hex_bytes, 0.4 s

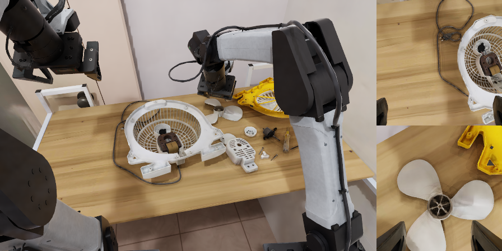R 83 447 614, 16 88 45, 94 0 -34, 61. L -245 236 408, -3 88 48, 100 0 5, 98. Camera 538, -2 68 73, 100 4 0

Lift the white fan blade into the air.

7838448587C97A27E162F800800800800800800000
